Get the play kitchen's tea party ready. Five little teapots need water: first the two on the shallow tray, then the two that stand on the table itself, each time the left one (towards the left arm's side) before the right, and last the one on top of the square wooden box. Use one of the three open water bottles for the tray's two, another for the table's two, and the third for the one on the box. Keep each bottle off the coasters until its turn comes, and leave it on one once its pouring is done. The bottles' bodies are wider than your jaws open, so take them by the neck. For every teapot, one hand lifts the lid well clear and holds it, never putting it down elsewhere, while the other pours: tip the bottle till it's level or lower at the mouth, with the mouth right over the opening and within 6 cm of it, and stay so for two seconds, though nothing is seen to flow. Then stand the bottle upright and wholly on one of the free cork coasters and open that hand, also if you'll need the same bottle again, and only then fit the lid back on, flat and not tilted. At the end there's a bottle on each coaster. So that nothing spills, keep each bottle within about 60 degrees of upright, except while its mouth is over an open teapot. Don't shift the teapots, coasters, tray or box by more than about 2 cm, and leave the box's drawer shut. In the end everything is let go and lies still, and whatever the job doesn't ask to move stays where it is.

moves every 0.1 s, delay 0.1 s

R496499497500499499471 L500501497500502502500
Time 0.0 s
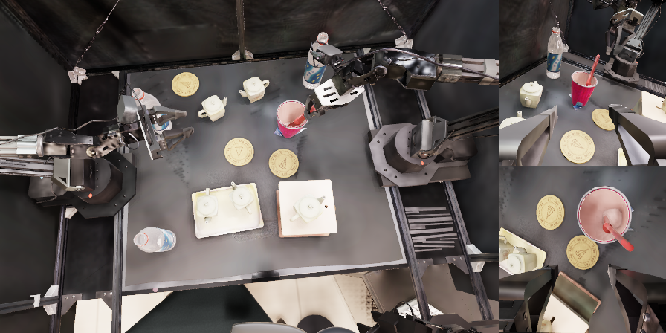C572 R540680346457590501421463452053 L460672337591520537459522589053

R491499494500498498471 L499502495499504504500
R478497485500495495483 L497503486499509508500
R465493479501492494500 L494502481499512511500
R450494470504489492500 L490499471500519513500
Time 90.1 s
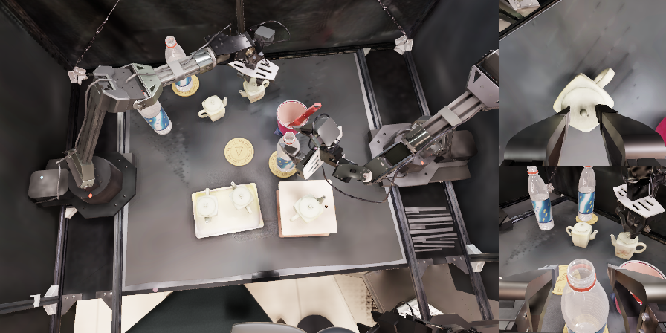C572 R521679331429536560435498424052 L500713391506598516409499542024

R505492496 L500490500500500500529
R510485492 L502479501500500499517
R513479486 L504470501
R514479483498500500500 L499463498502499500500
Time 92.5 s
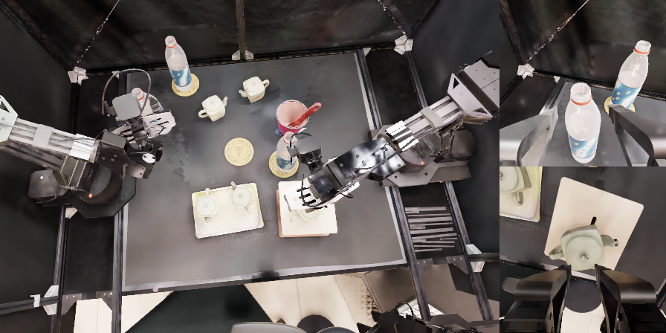C572 R535677285499600500406499466024 L424676353469538587406502466052

R503507500 L497505505502499503500
R503507500 L499502502501499503500
R503507499 L499502502501499503500
R502505500 L499502502501499503500
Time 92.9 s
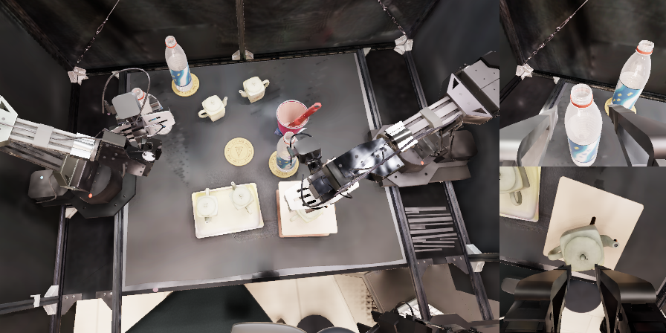C572 R535678285499600500406499466024 L423677354469537587406502466052

R502503500 L499502502501500503500
R501502500
hold
hold
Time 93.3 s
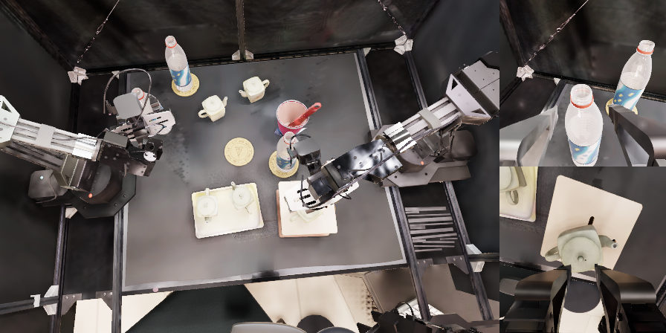C572 R536679285501600500406501466024 L423677355468536588406501465052

hold
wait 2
R500505500 L498501504
R499509500 L497503507
R499513500 L494506514
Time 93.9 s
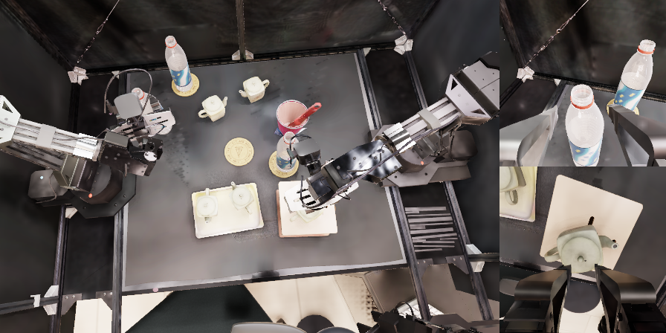C572 R536680285501600500406501466024 L423678355468535588406500465052

R499515500 L493508519
R500514500 L493508519
R500511500 L494506517
R500507500 L496504512
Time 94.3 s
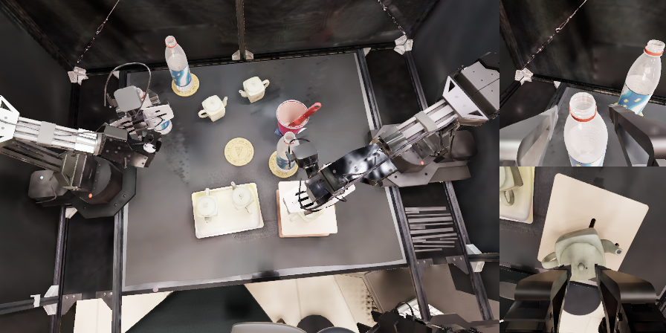C572 R535684285501600500406501466024 L421680361467535588406499465052

R500503500 L497503509
L498502505
L499500502
hold
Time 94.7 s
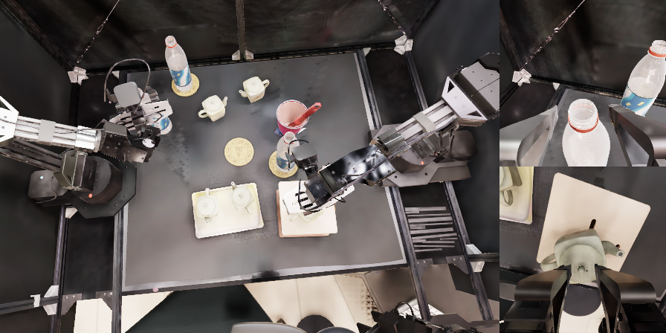C572 R535685285501600500406500466024 L419682364467535588406499465052

hold
hold
R500501501500500500476 L500499500500500500460
R500501501500500500476 L500500500500500500460
R500500500500500500489 L501500500500500500461
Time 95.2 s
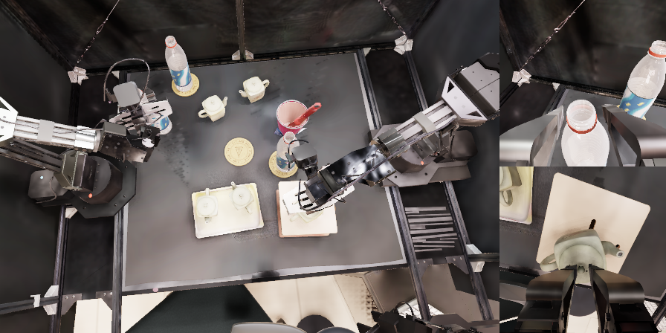C572 R535686285501600500406501466009 L419682364467536588406499465038

R500500500500500500494 L500500500500500500465
R500500500500500500494 L501500500500500500466
R500500500500500500494 L500500500500500500466
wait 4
R500495500 L500495500
R500489500 L500490500
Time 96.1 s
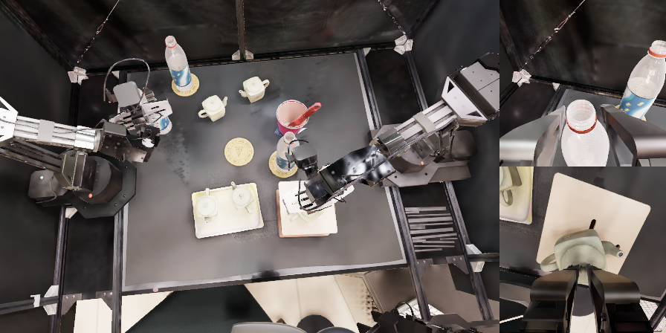C572 R535686285501600500406501466007 L419681364467536588406499465036

R499479501 L500481500
R497469500 L502474500
R503465495500499502494 L509474497498501498490
R511465490501499503494 L515477495495504497490
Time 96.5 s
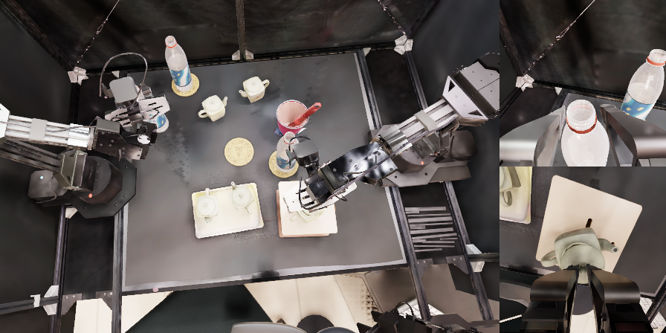C572 R536681286503600501406503466007 L419676364467536587406498466036

R529465481501499504494 L528480488488510497490
R545463471501498504494 L538482483484514497490
R562469463500497504494 L551482475480521497490
R571476462499498502494 L559482470478525497490
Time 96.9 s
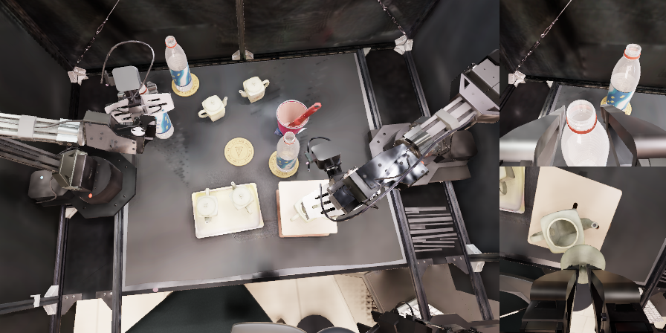C572 R547672280502600504406503467007 L428670361477549584403493477035

R568485467498498501494 L564482465478529497490
R561491473497499500494 L566482462479531497490
R543495483497499500494 L567482458482533496490
R530496489497499500494 L568482456483535496490
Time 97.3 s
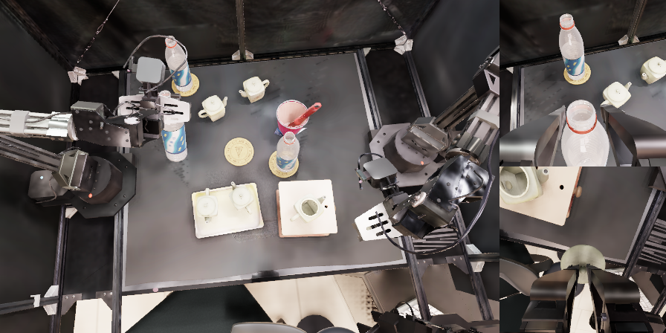C572 R568668270501600502406502466007 L448665350504570571401491513035

R515497494 L568480453485536495490
R508497497 L568479451487536494490
R504497498 L569477448488536492490
R504497498 L570476446489536491490
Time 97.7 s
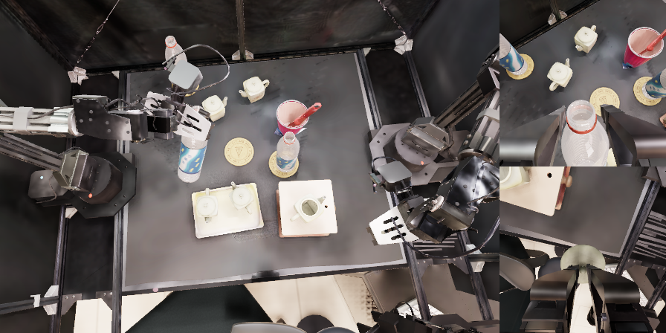C572 R573667269501600501406502466007 L471661335531581550416499555035

R504497498 L570475444491535489490
R503498498 L569474443491535487490
R502499499 L568473442491533485490
L568472442491532484490
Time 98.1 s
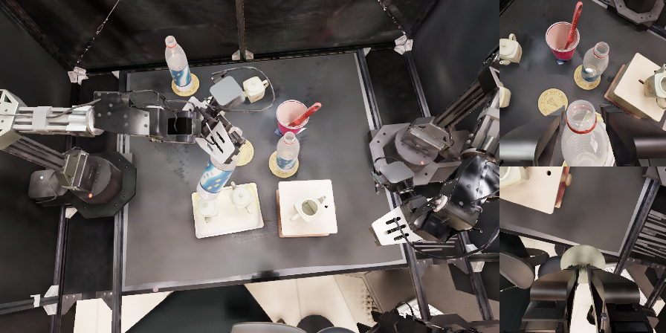C572 R574667268501600500406501466007 L494656318554581522448512584035

L567474442490529483490
L566474443489527482490
L562478447486522484490
L557482452483518486490
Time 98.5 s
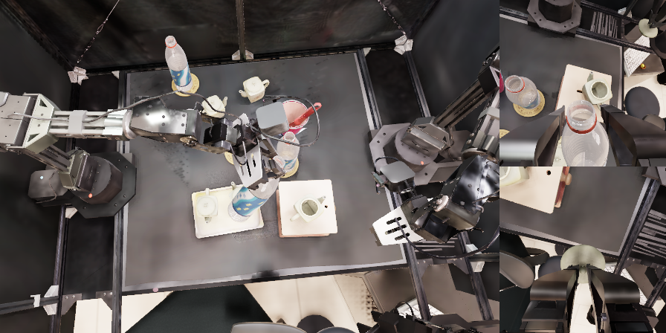C572 R574667268501600500406501466007 L517653298568573491484526595035

L546487462480512491490
L537492469479508495490
L525498478477505502490
L518503483475503507490
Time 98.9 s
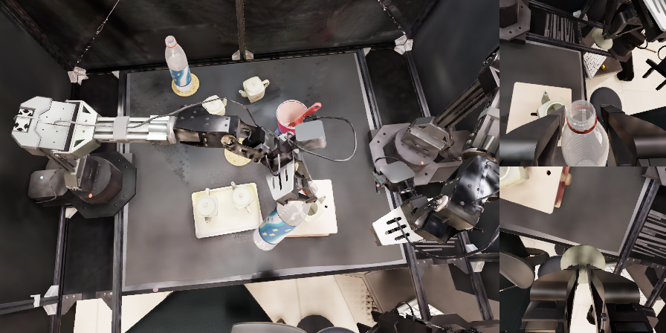C572 R574667268501600500406501466007 L532656285568565466499547589035

L508508490473501514490
L502511493472500518490
L499512495470500520490
L499512495470499521490
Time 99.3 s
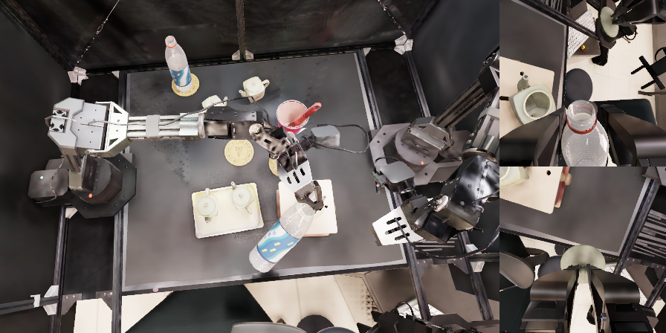C572 R574667268501600500406501466007 L534666282553565446487570570035

L500512495470499521490
L500511494470500521490
L500507495472500518490
L501503496475499515490
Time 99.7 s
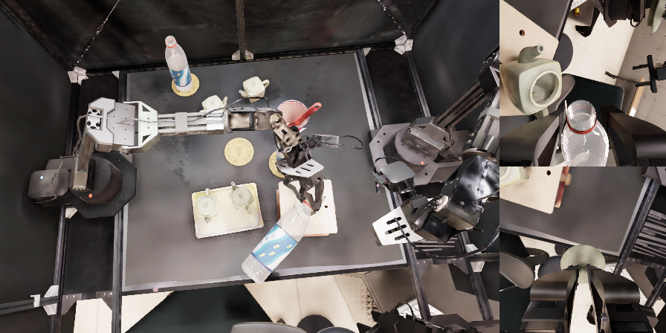C572 R574667268501600500406501466007 L533677281535557426461581544035

L502495496482500509490
L502490496487500505490
L503484496492500500490
L503480496496499498490
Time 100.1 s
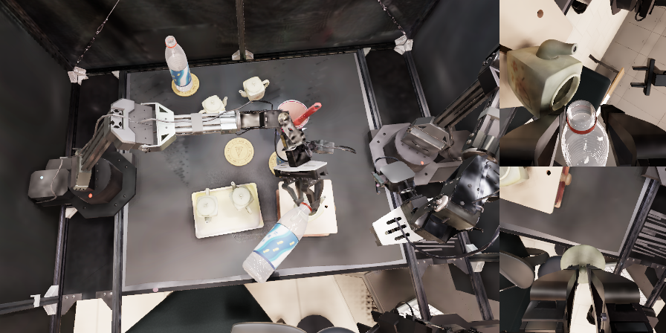C572 R574667268501600500406501466007 L533683281527547416448580528035

L503478497497499496490
L503479498498500496490
L503479498498500496490
L502480498498500496490
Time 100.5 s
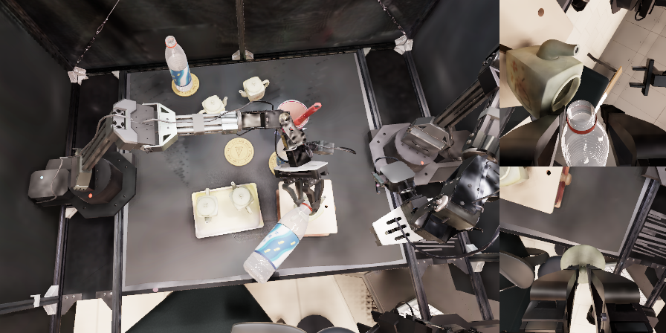C572 R574667268501600500406501466007 L533683281527546415447580527035

L502482498498499496490
L501486499499499497490
L500488499
L499490499
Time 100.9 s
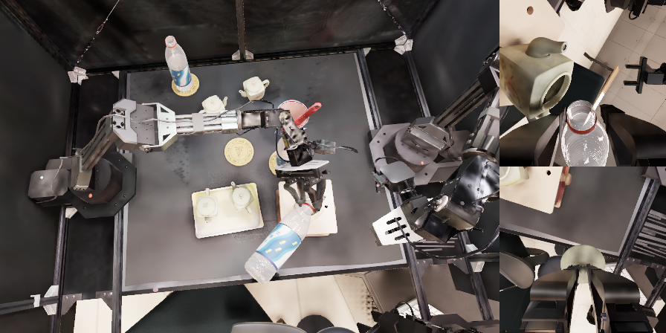C572 R574667268501600500406501466007 L534680280529544415448582525035

L499494499
L499497499
hold
hold
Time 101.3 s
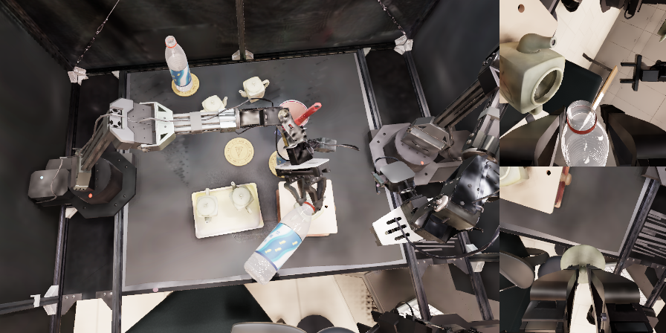C572 R574667268501600500406501466007 L534678280529543415450583525035

L499502499
L499502499
hold
hold
hold
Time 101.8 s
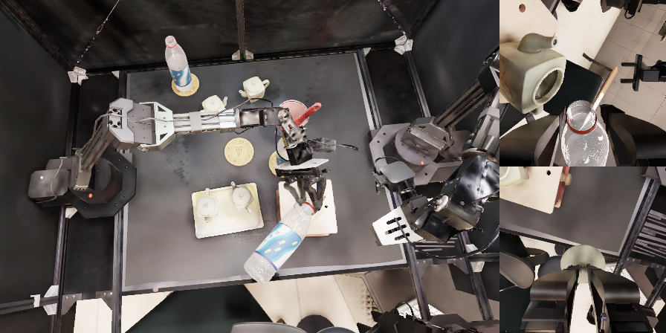C572 R574667268501600500406501466007 L533678280529544415449583525035

hold
hold
hold
hold
hold
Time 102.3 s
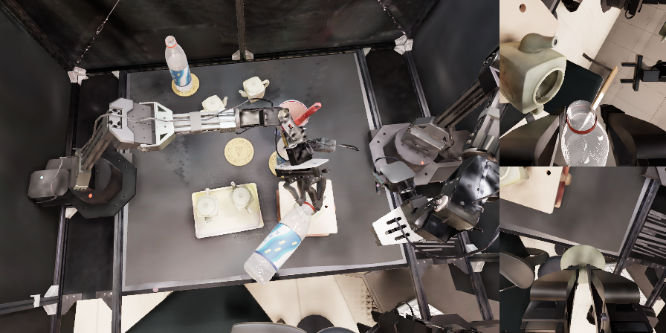C572 R574667268501600500406501466007 L533678280529544415449583525035

hold
hold
hold
hold
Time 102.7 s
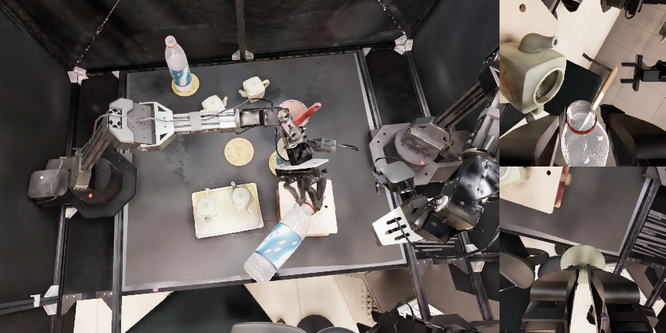C572 R574667268501600500406501466007 L533678280529544415449583525035

hold
hold
hold
hold
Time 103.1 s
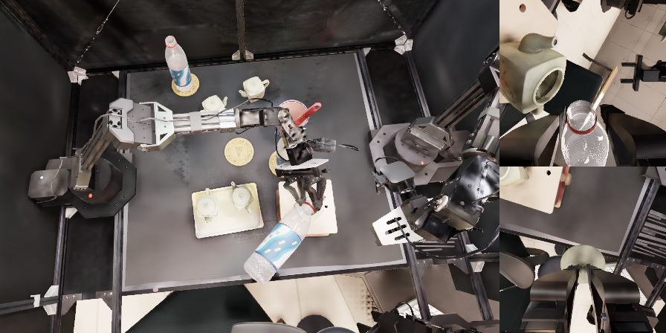C572 R574667268501600500406501466007 L533678280529544415449583525035

hold
hold
hold
R500499500 L501497500503500498490
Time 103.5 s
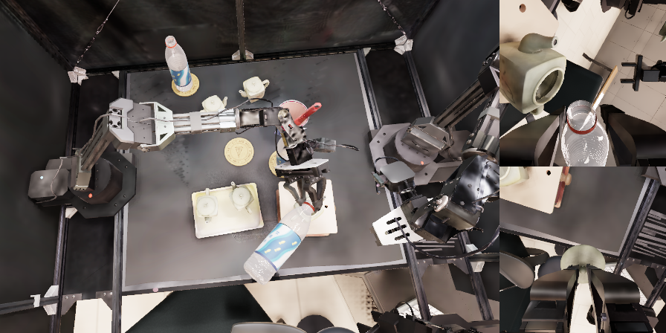C572 R574667268501600500406501466007 L533678280529544415449583525035

L501495500505500496490
L502485500511500489490
L502478499517500484490
L501471498523500479490
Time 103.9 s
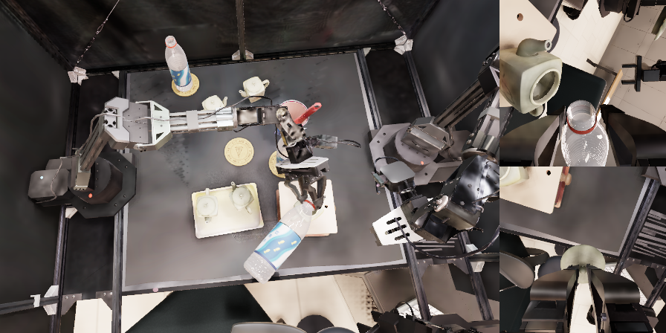C572 R574667268501600500406501466007 L534676282533548419456584532035

L501470498526500476490
L502468500528500474490
L502468502529499474490
L504471502527499476490
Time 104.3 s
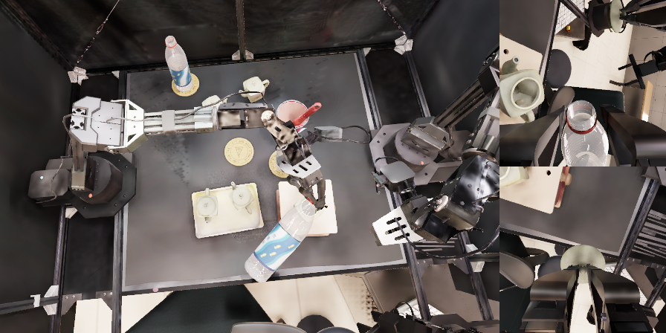C572 R574667268501600500406501466007 L534664281549559436481579558035

L506472502525498477490
L501480504521499482490
L495485506518500487490
R494499502 L482492514515501494490
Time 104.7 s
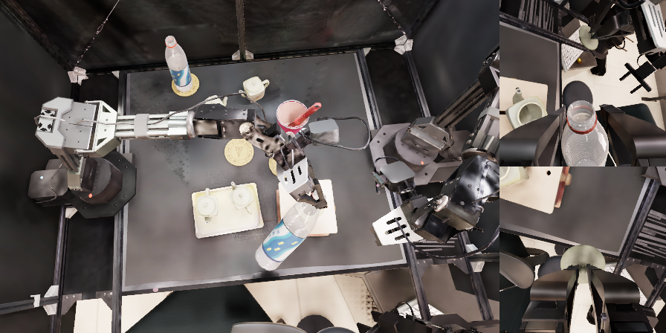C572 R574667268501600500406501466007 L534654282564561453499562579035

R488500505501500500494 L471495520514502498490
R472500512502501500494 L457501531513505501490
R458502517503502500494 L448506540512507503490
R441504526502502500494 L448512552510509500490
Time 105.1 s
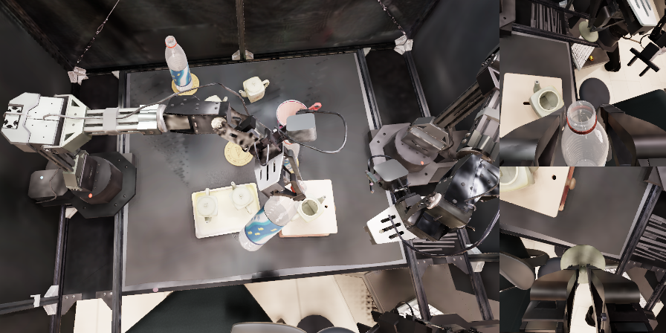C572 R569667270501600501407502464007 L522651288564565459507548587035

R432506532 L451516557508511496490
R430509534 L460521558507511491490
R434512533498502500494 L466524558506511487490
R449515525 L474526556505509483490
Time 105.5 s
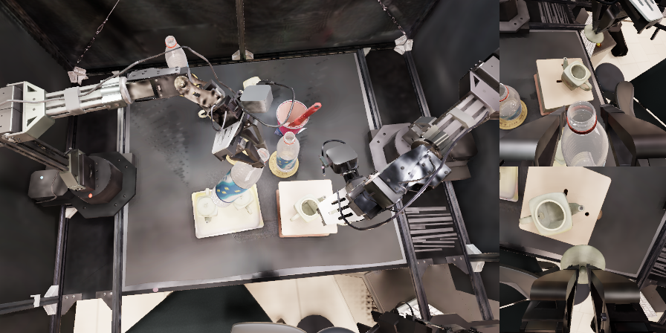C572 R548669280502600503407503465007 L504653306563564457527534590035

R462517519497501501494 L479526555504507481490
R479517509 L484529554504502480490
R490516503 L486530552504500479490
R498512502 L490532546504497481490
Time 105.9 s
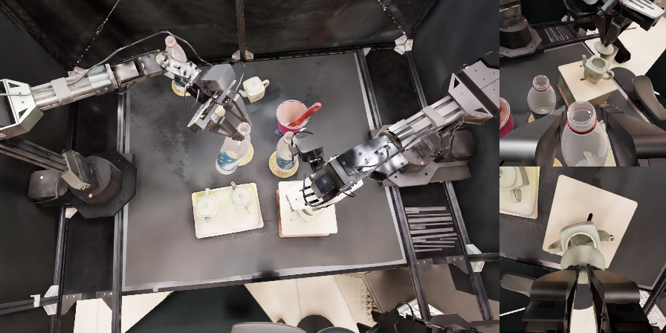C572 R536674285501600499406500465007 L496660324574550455544515588035

R500509502 L492534541504495484490
R500506502 L496537527501495491490
R500504502 L499540517498496496490
R500504502 L501539509496497501490
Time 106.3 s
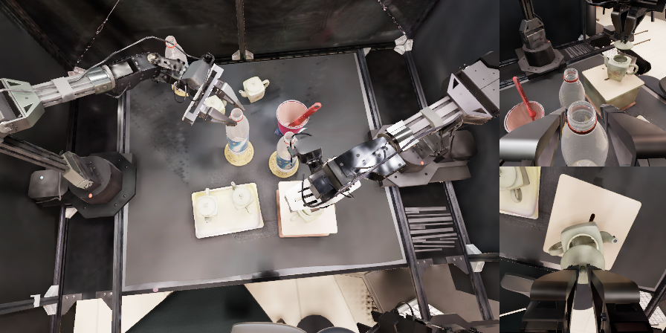C572 R535675285500600499406500465007 L492667336585536461543497590035

R500504502 L501536505496498503490
R500503502 L502527504496499504490
R500503501 L502520504496499503490
R500501502 L502516504496499503490
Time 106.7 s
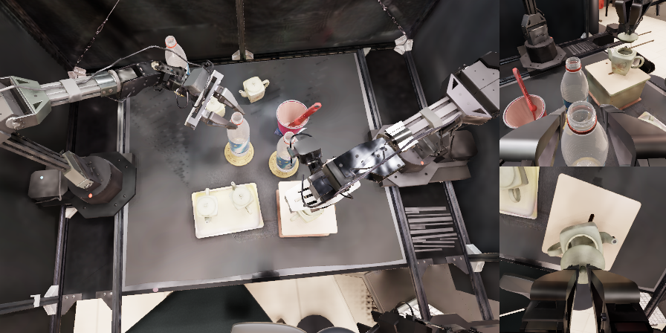C572 R536676285501600499406501465007 L492673337586534462542496591035

L501515504496499503490
L501515504496499504490
L501515503496499504490
L501511502497500503490
